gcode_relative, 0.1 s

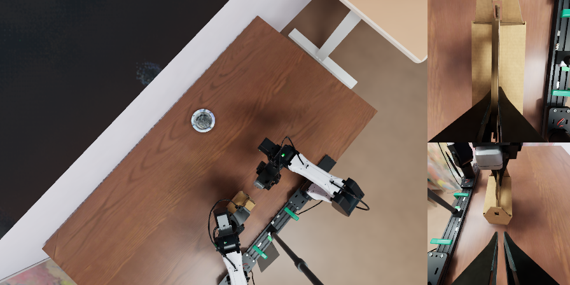R 207 -108 175, -7 78 -62, 100 7 -2, 11. L 193 67 136, 1 -33 -94, -100 0 -1, 5. Camera 358 -5 1345, 10 -9 -99, -75 -66 -1

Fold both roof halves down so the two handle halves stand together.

T2 G91 G1 X0.0 Y0.0 Z0.0 A0.0 B0.0 C0.0 S0.0
